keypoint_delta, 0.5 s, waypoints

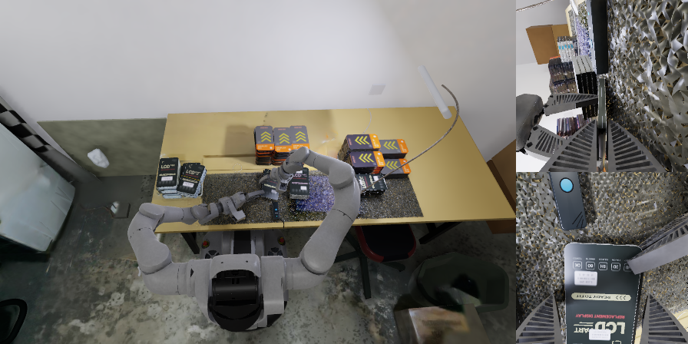R 90 1346 751, -27 95 17, -95 -29 9, 119. L 35 1344 699, 85 24 48, -29 96 3, 11. Camera 1379, 1 85 53, 100 -1 0

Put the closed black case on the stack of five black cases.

R526321433522480567511520473 L500500500503489499497511500
